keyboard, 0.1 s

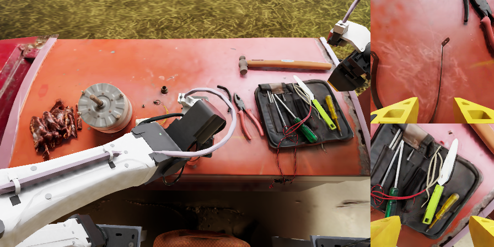R 370 441 334, -13 97 20, 75 -3 66, 63. L 25 530 215, 27 83 49, 96 -19 -21, 31. Camera 613, -2 91 42, 100 2 0

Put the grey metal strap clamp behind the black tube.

R> a1 w1 L> a1 r1 x1
